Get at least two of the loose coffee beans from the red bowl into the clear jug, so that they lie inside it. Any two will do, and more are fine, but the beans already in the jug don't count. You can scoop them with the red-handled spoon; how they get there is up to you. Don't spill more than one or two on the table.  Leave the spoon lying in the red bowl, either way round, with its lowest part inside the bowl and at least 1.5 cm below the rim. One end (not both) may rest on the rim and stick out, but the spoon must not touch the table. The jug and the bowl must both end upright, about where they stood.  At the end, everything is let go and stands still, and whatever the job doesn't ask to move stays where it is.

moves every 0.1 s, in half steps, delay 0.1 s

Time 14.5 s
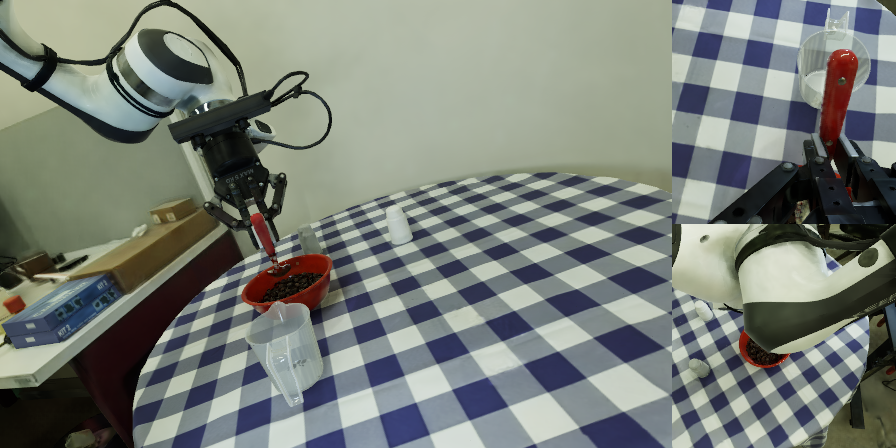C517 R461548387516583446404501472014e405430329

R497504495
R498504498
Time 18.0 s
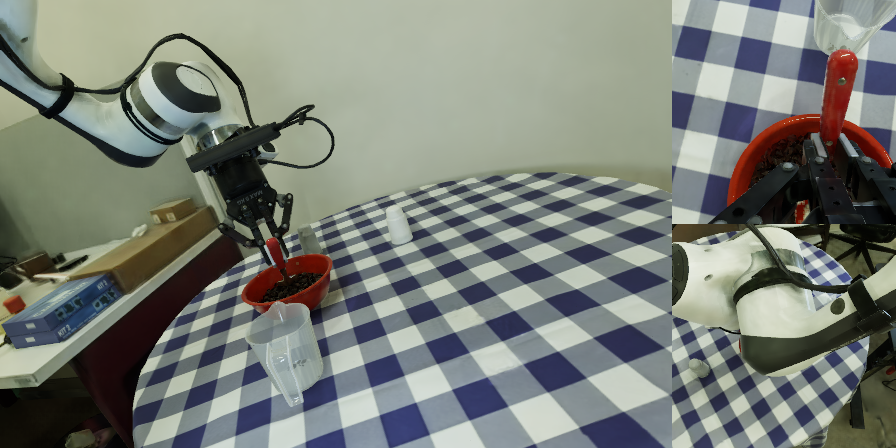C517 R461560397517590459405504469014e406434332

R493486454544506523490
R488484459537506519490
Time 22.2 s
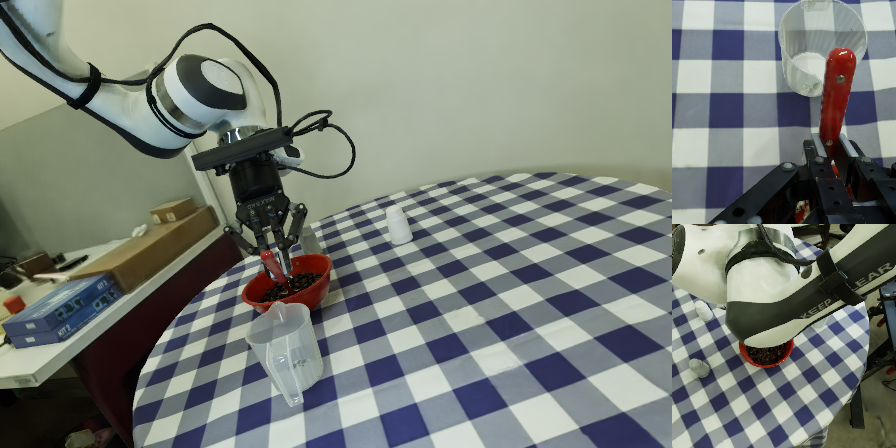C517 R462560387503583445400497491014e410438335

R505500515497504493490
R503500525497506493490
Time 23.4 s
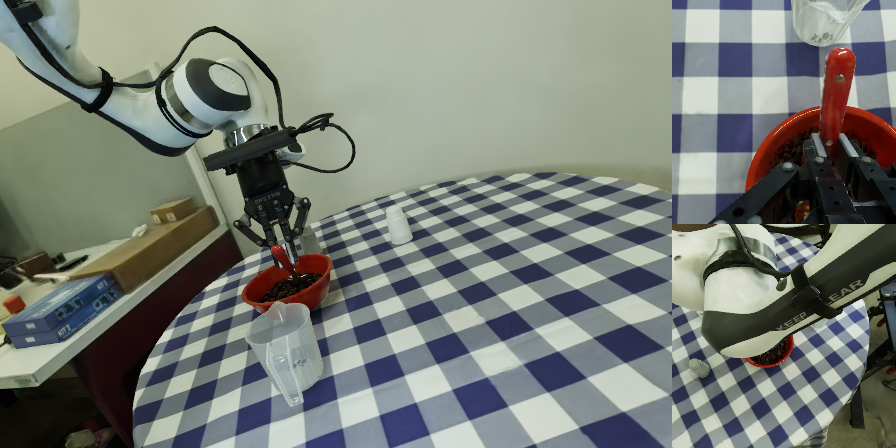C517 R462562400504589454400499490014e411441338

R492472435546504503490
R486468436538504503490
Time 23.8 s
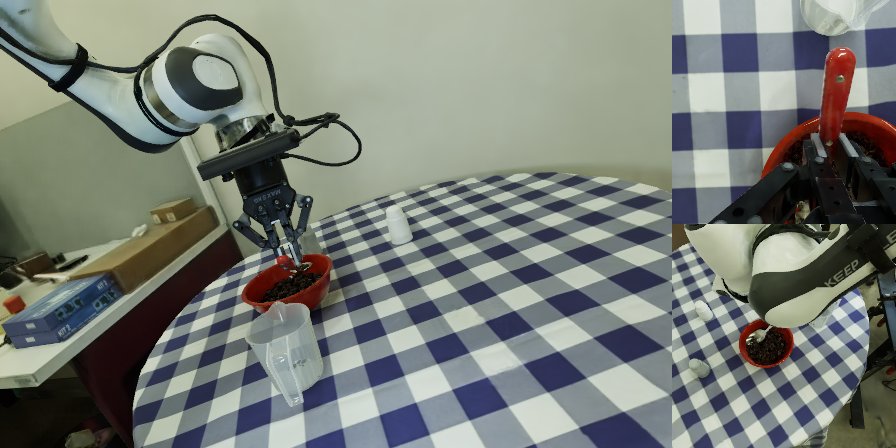C517 R464560395503597476400501493014e412428326

R486482455532500504490
R490486459528500503490
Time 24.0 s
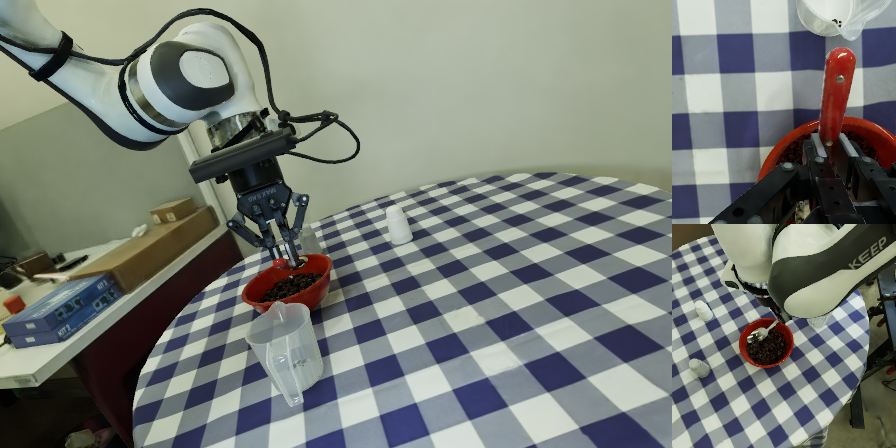C517 R464559394502598481400501493014e412424323

R491486462528500503490
R490486466528500503490
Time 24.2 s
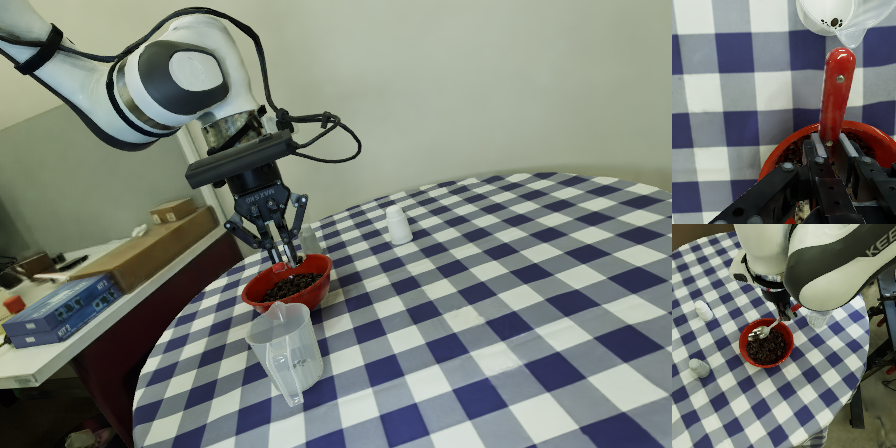C517 R464559392501599488400500493014e413421319

R487486471522500502490
R487488475514500503490
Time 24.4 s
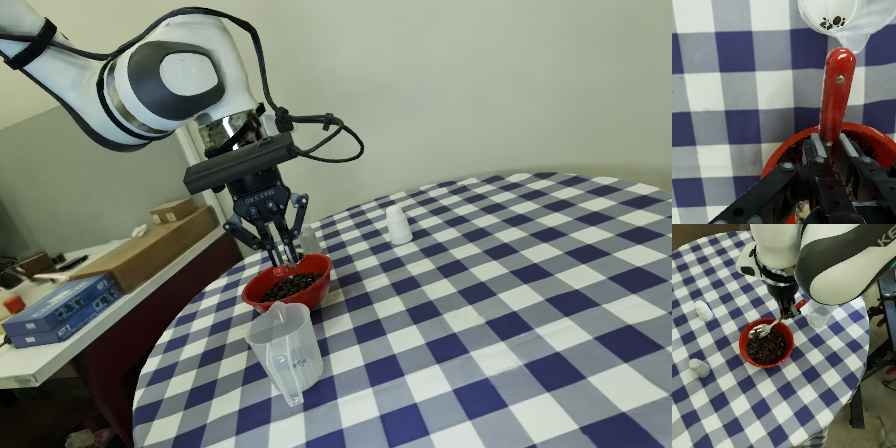C517 R464558390501600496400500493014e413419316

R485490481508500502490
R486492487
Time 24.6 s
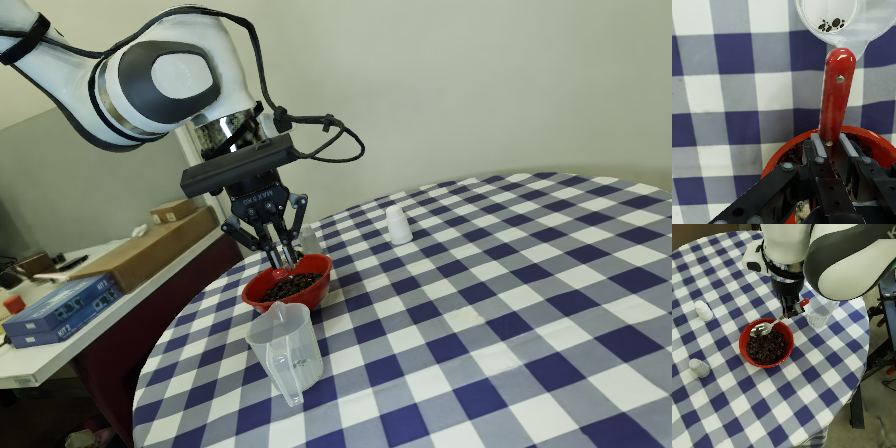C517 R464558389500600497400500493014e414418314

R490494490
R492496490
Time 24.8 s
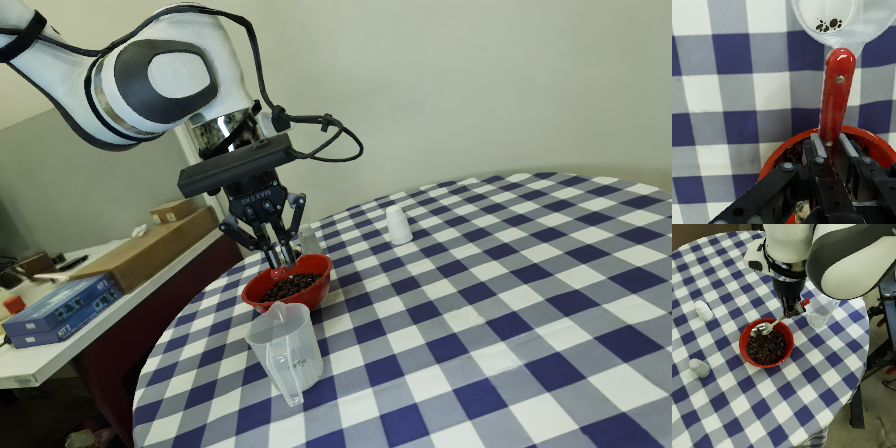C517 R463558389500600498400500493014e414418313

R494496491
R495496493
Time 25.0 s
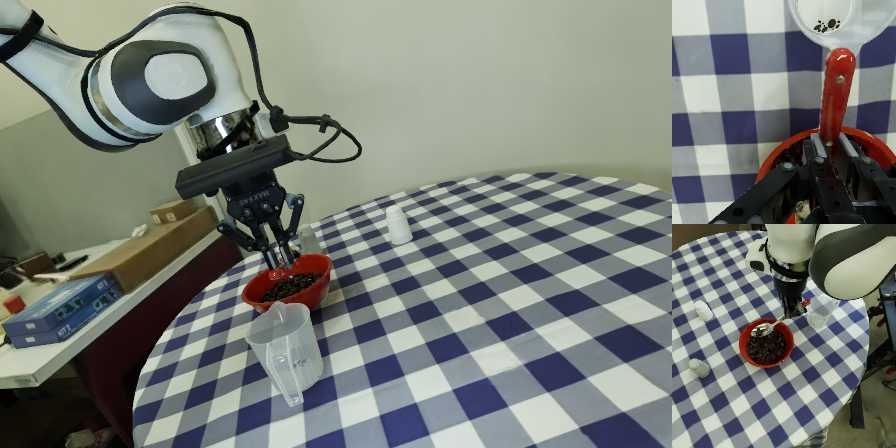C517 R463557388500600499400500493014e414417313

R497496495
hold
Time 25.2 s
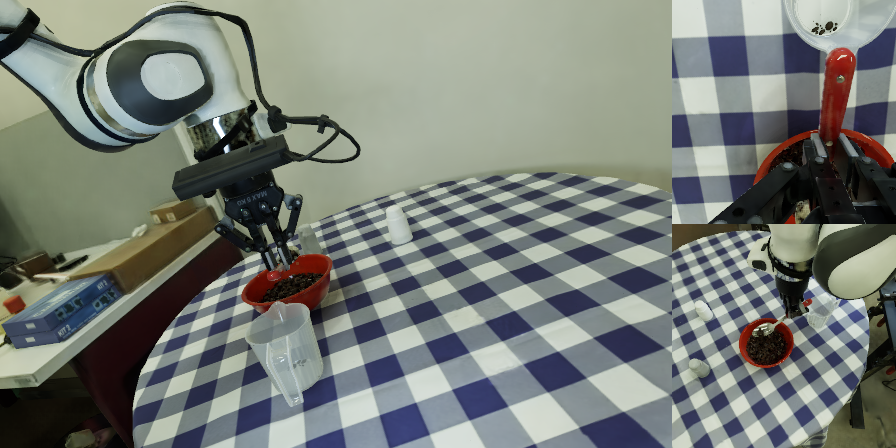C517 R462557388500600499400500493014e414417312

hold
hold
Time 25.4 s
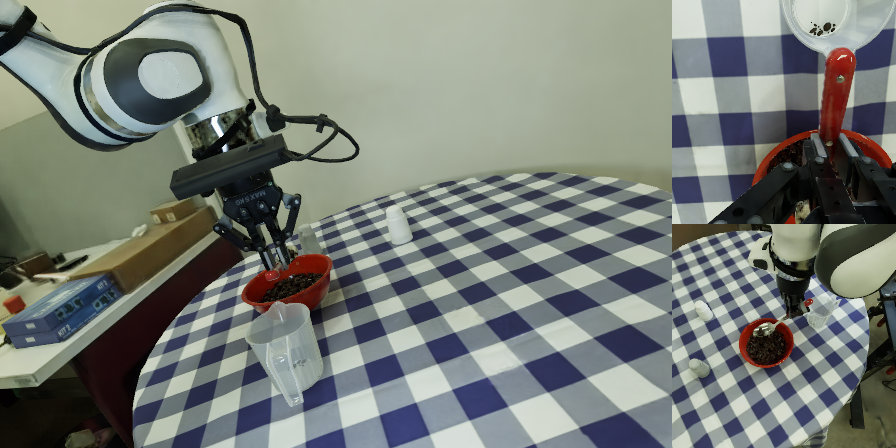C517 R462557388500600500400500493014e414416311

R502504502
R502504502
R502504502
R504502501
R504502501
R504502501
R504502503
R502502502
R502502502
R502502502
R502502502
R502502502
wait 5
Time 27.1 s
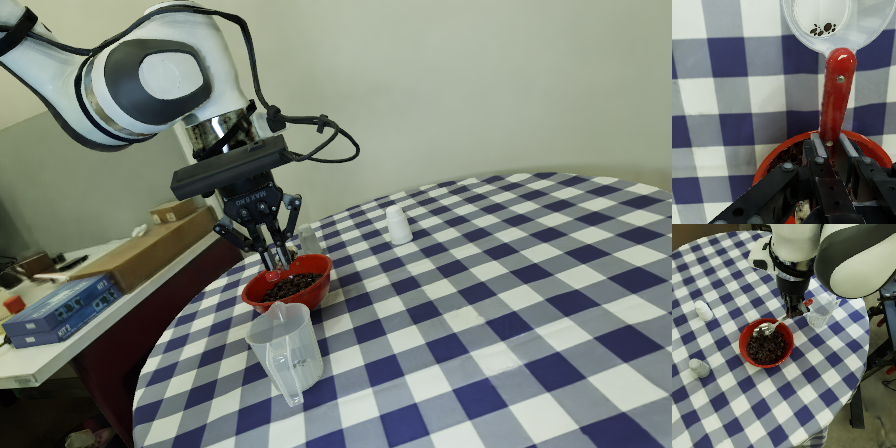C517 R462557388500600499400500493014e414416312

hold
hold
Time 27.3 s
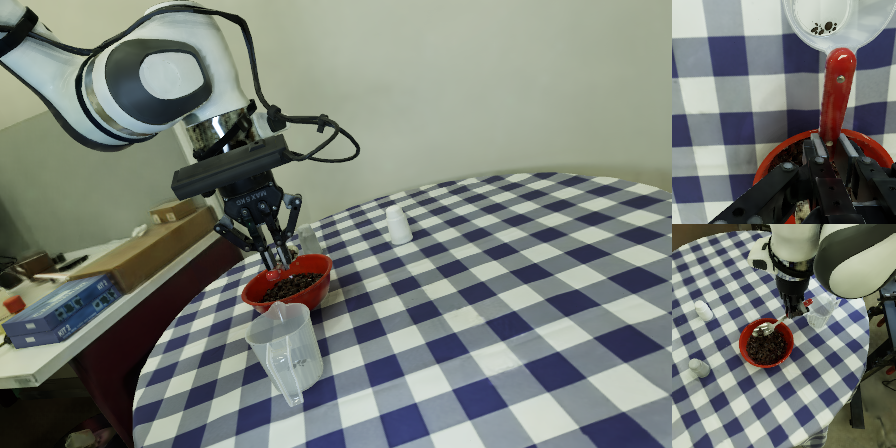C517 R462557388500600499400500493014e414416312

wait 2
R498496481498502500490
R497490463496504499490
R496482434494506499490
R494474407492510498490
R487468408494510501490
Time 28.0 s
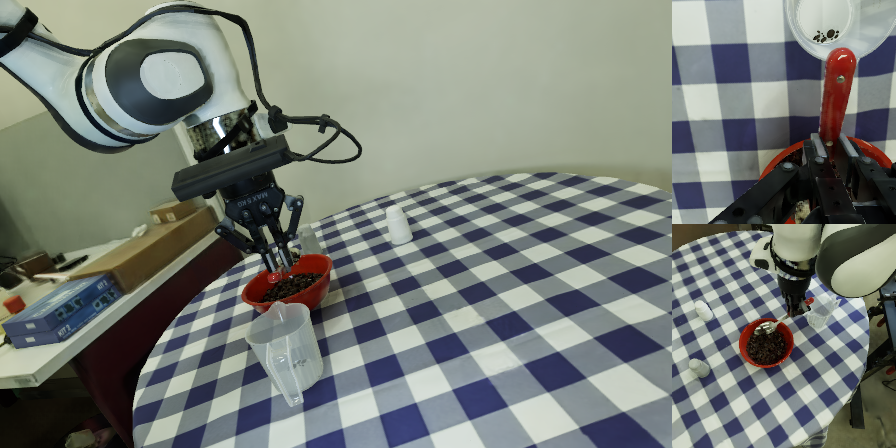C517 R463557385501600498400501494014e414416311

R481462400493512503490
R475460395493512503490
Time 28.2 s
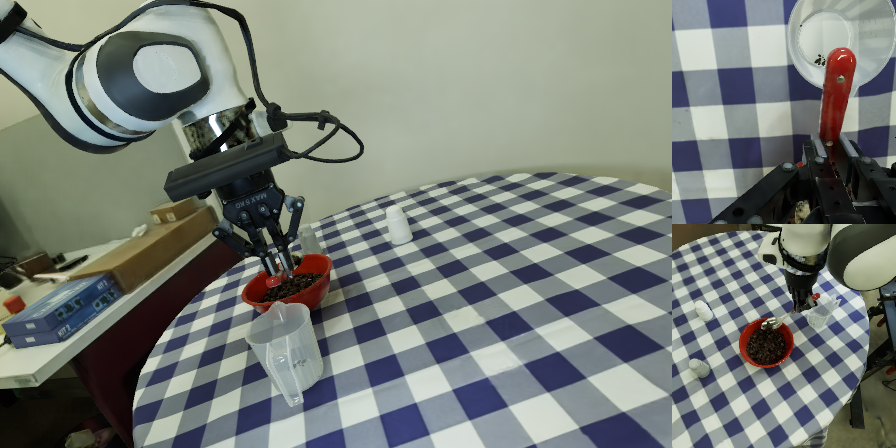C517 R464556379502600496400501496014e414414307

R475464399493512503490
R470468392491514504490
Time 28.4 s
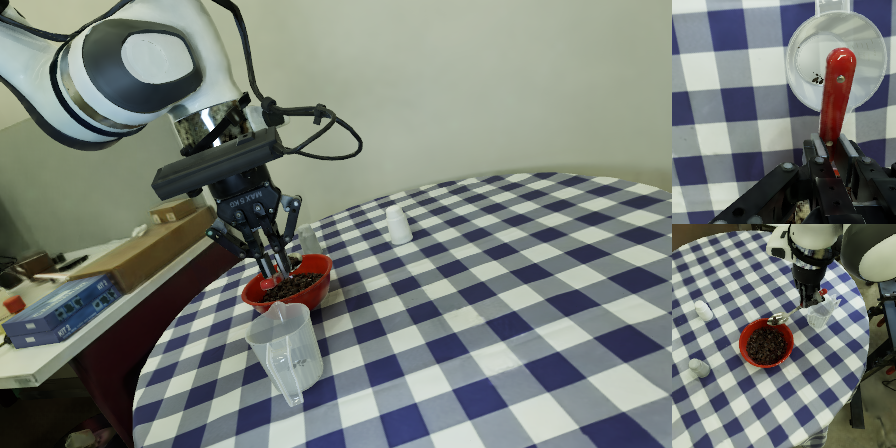C517 R465554372502600494400502498014e414411301

R469470388491514504490
R470474401491512504490
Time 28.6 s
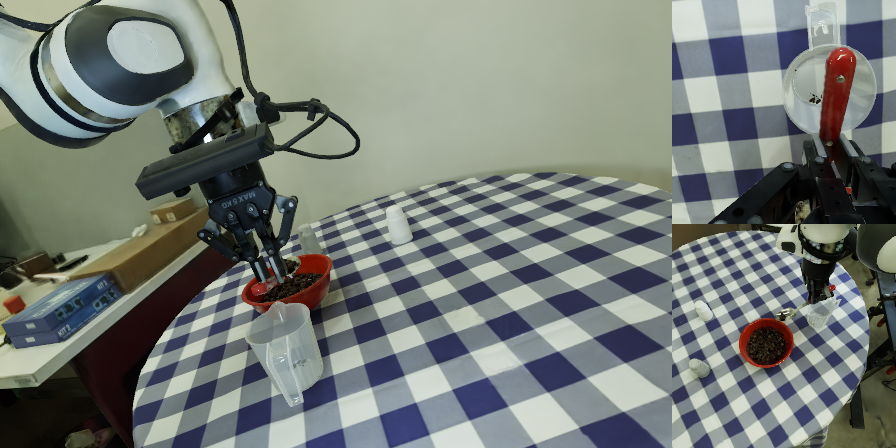C517 R464553367502600493400502500014e415410298

R471476397491512504490
R470476392491514504490
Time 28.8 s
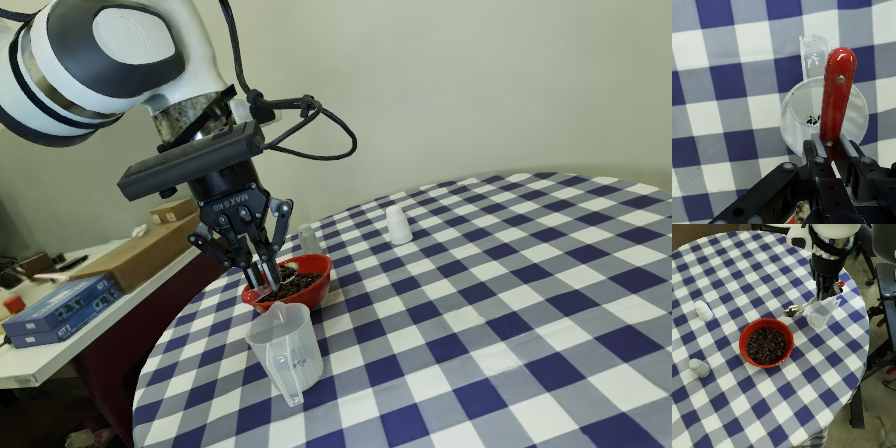C517 R464552361502600491400502502014e415408293

R474480403491514504490
R475478397491514504490
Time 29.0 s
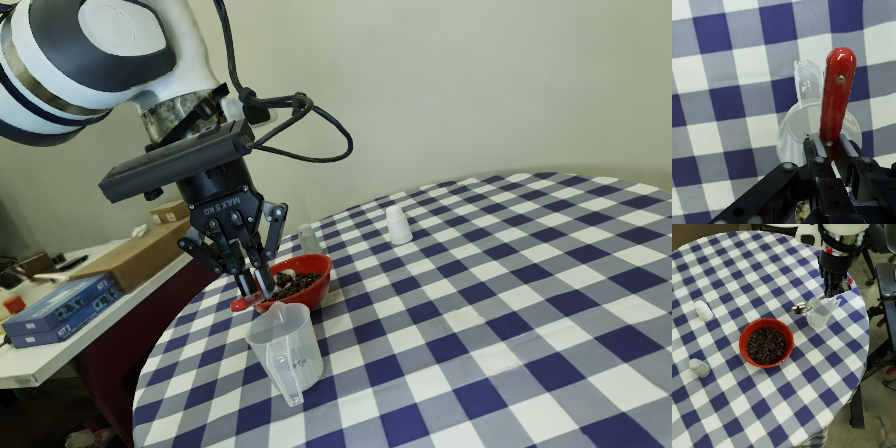C517 R463551355501599488400502505014e416407288

R476476391489514504490
R480478404489512504490
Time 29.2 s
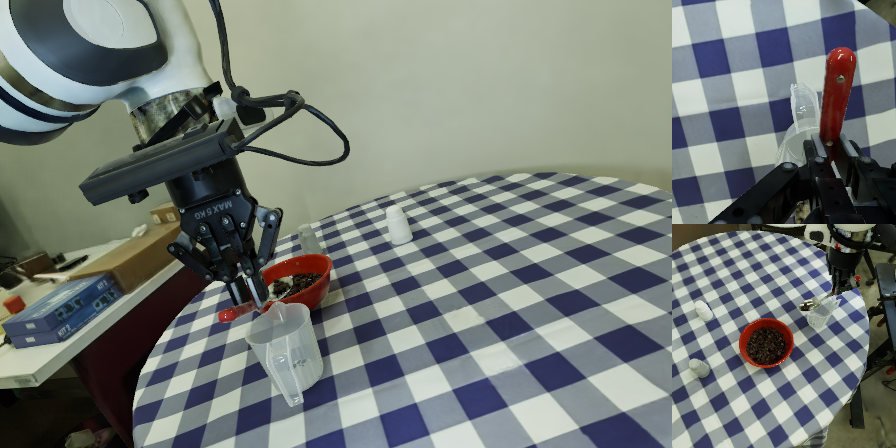C517 R462550349500599486400501507014e416406283

R479476417485512505490
R480474427479512504490
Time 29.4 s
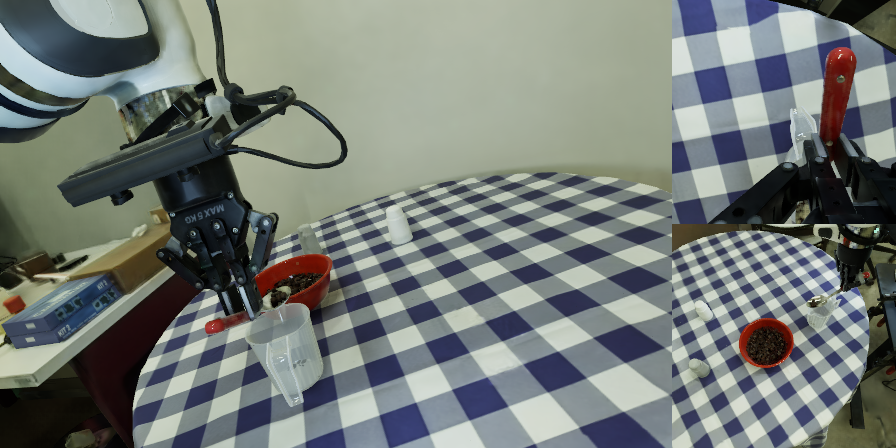C517 R462549343499598483400501509014e417406278

R485472450467510504490
R491470472458508504490
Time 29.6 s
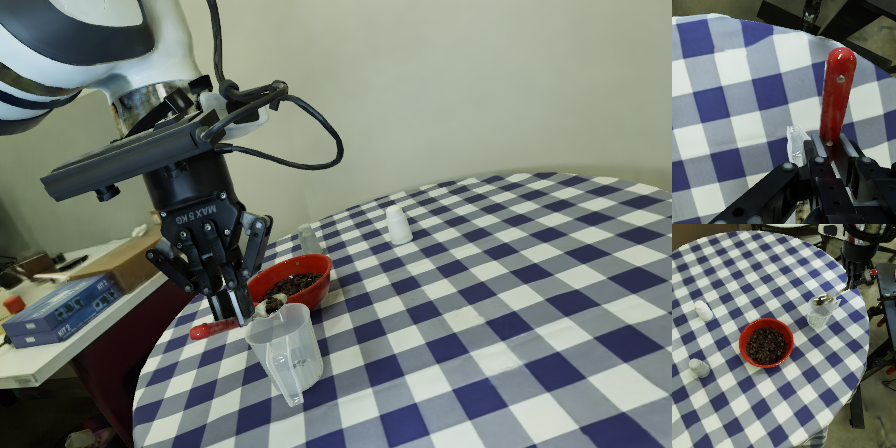C517 R460548337497597476401499512014e417405276

R498468500450504505490
R501470518446504504490
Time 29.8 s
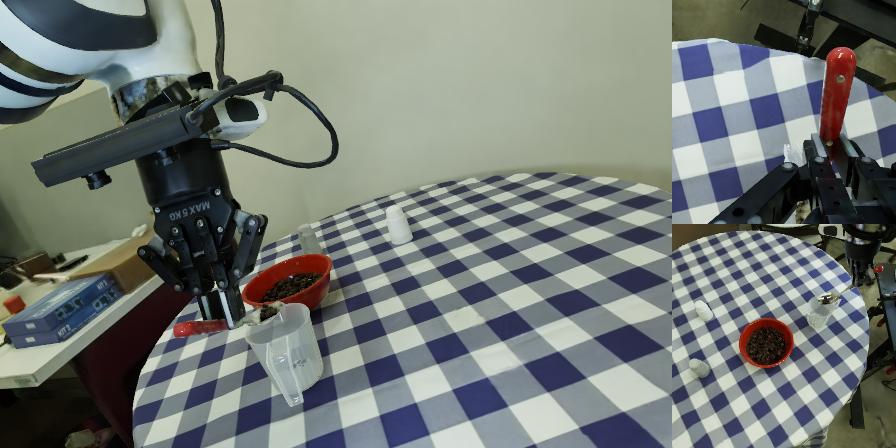C517 R460545336495594467401499512014e416406279

R500480533442504505490
R501488537440504505490
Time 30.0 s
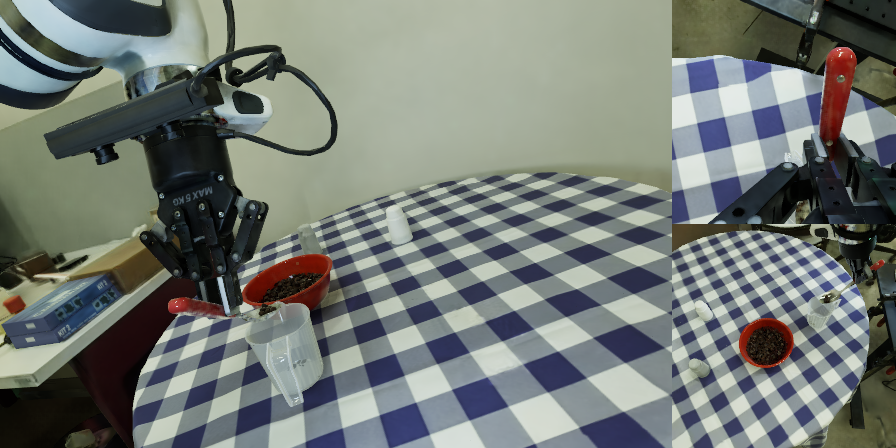C517 R460543337494591459401499512014e416406284

R501496529454504505490
R503498525458504504490
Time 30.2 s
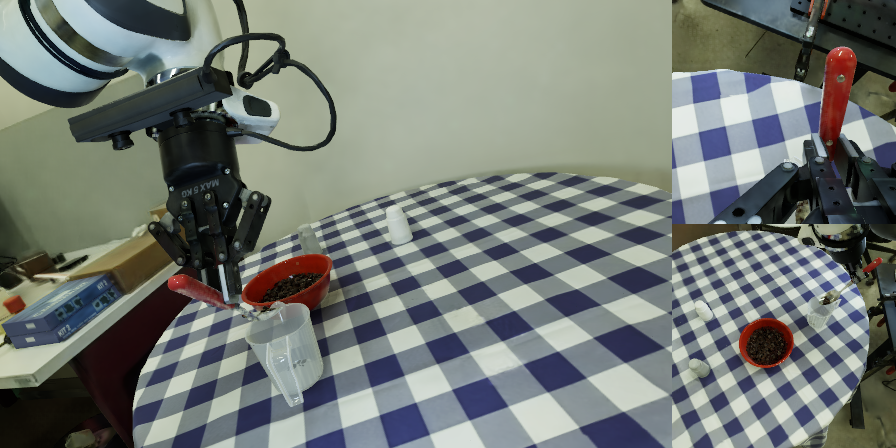C517 R460542339494585448401500512014e415409294

R502496519462502505490
R501490516464504507490
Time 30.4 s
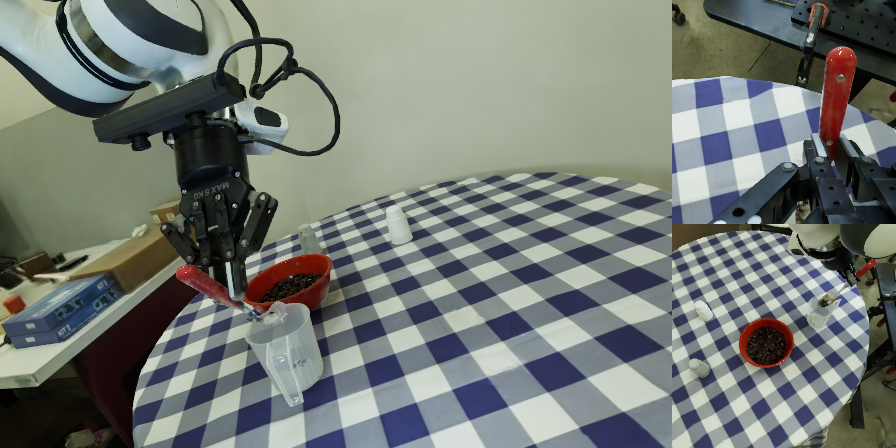C517 R461542341494580440401501512014e415412303

R499488518470504506490
R497488518472504507490
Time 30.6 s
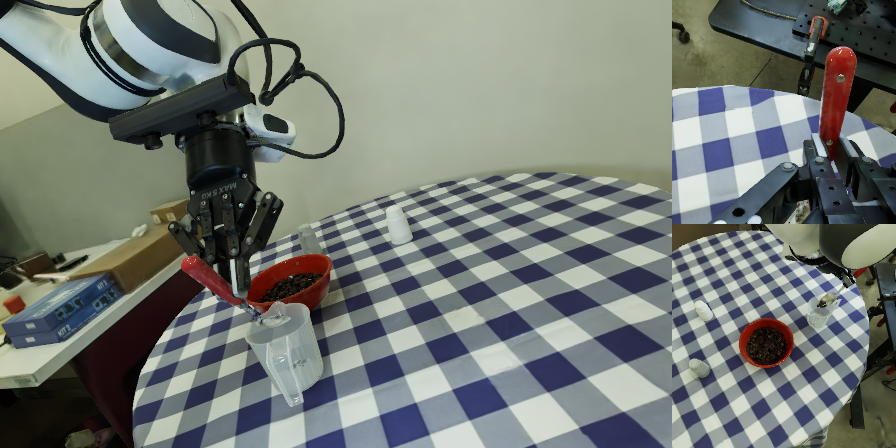C517 R461542343493574433401501512014e415416310

R497488518472504507490
R495488517472504507490
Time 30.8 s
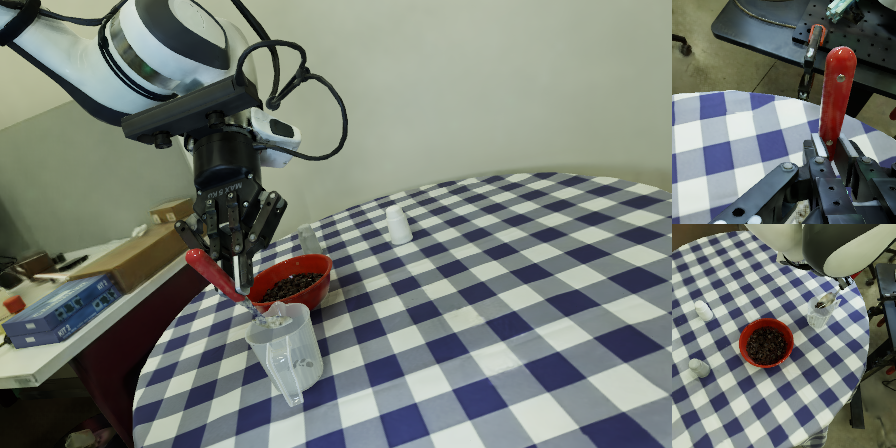C517 R462542344492571430401501512014e414418313

R495490513479504504490
R494492509487504504490
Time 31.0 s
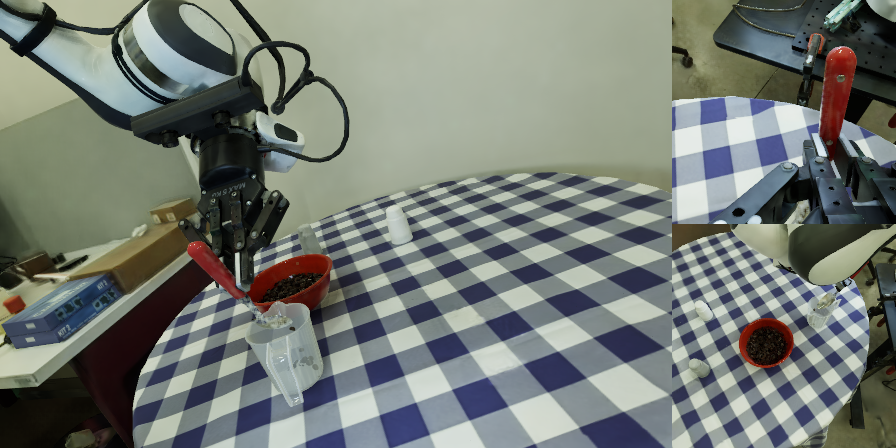C517 R462542345492567426401501512014e414420317

R493492503491504504490
R492488498495506505490
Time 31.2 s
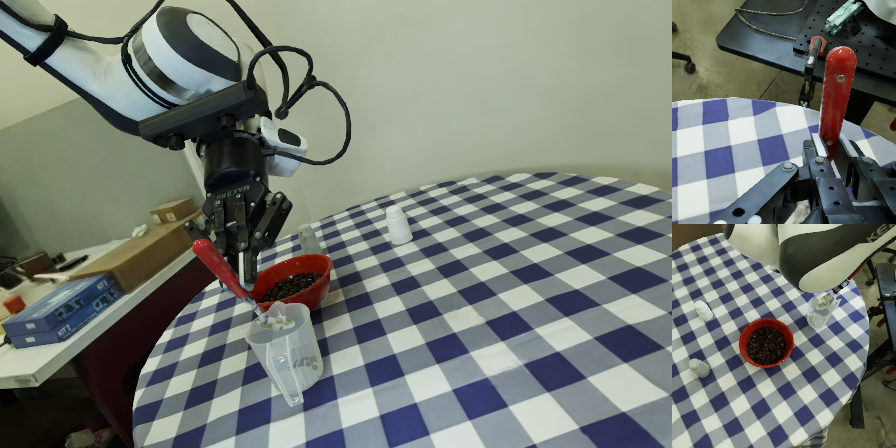C517 R462543346493565424401502511014e414423320

R491484496495506505490
R491484494495506503490
